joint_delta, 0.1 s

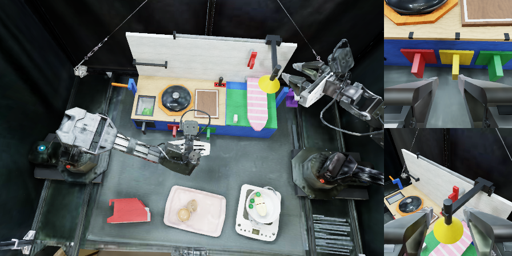R joints -35 -49 32 -17 36 20, 197 -235 417, 68 67 -31, 70 -71 -1, 40. L joints -8 24 7 44 77 -117, 87 53 100, 70 6 -71, 4 -100 -4, 25. Camera -230 26 990, 38 1 -93, 6 -100 1

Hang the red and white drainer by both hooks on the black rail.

R503510508488505510499 L509523411341621546501
